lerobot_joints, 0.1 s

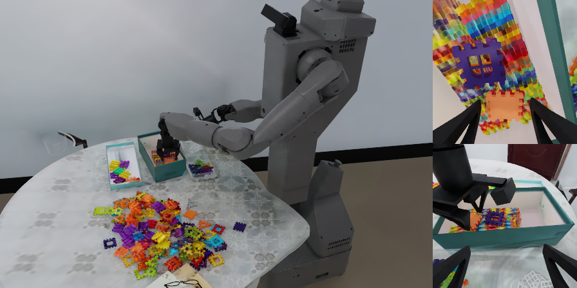R joints 30 -3 -2 125 -4 -27 -1, 449 -246 141, 93 -2 -37, -2 -100 0, 89. L joints 58 6 -82 -66 -20 40 77, 571 -166 75, -3 -4 -100, -94 33 1, 61. Camera 942 1492 1309, -29 -77 -56, -94 35 0
{"right_j1.pos": 30.0, "right_j2.pos": -3.0, "right_j3.pos": -2.1, "right_j4.pos": 124.7, "right_j5.pos": -4.0, "right_j6.pos": -26.7, "right_j7.pos": -0.7, "right_grip.pos": 99, "left_j1.pos": 58.4, "left_j2.pos": 5.9, "left_j3.pos": -82.0, "left_j4.pos": -65.5, "left_j5.pos": -20.0, "left_j6.pos": 39.6, "left_j7.pos": 76.8, "left_grip.pos": 67}

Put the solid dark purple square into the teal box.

{"right_j1.pos": 30.0, "right_j2.pos": -3.0, "right_j3.pos": -2.1, "right_j4.pos": 124.7, "right_j5.pos": -4.0, "right_j6.pos": -26.7, "right_j7.pos": -0.7, "right_grip.pos": 99, "left_j1.pos": 60.5, "left_j2.pos": 7.2, "left_j3.pos": -81.7, "left_j4.pos": -69.2, "left_j5.pos": -20.0, "left_j6.pos": 41.7, "left_j7.pos": 79.4, "left_grip.pos": 69}
